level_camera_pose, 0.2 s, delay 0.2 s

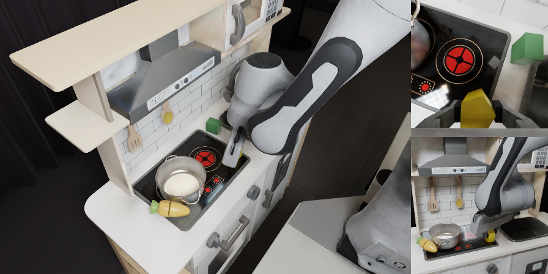R 77 601 537, -14 99 5, 32 0 95, 38. Camera 953, 0 72 69, 100 1 0
R519650384486599505532500595038

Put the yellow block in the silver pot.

R513639380486599505531500595000
